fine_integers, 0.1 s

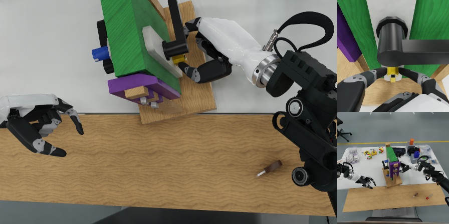R 453 -14 160, -28 83 -49, 95 32 -1, 17, tips -4 117 203, -4 155 208, -13 120 143, -34 125 144, -52 130 146. L 292 159 169, -51 -80 -30, 68 -17 -71, 50, tips 11 100 207, 12 170 214, 20 119 144, 41 125 145, 59 131 146. Camera 317 -162 859, 6 22 -97, 12 -97 -21
45323,-1403,15991,-12704,-17591,-7349,1697,-355,11725,20283,-382,15500,20808,-1275,12024,14343,-3383,12453,14444,-5192,13038,14623,29159,15857,16915,14886,19599,-17946,4993,1072,10000,20741,1234,16995,21382,2023,11926,14400,4058,12540,14493,5854,13073,14564

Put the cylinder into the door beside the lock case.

45208,-1170,15998,-12666,-17568,-7365,0,-353,11686,20293,-382,15508,20812,-1275,12024,14343,-3382,12454,14440,-5192,13038,14623,29146,15874,16893,14888,19595,-17947,5534,1074,10040,20739,1234,16966,21377,2019,11931,14379,4057,12540,14493,5854,13073,14564
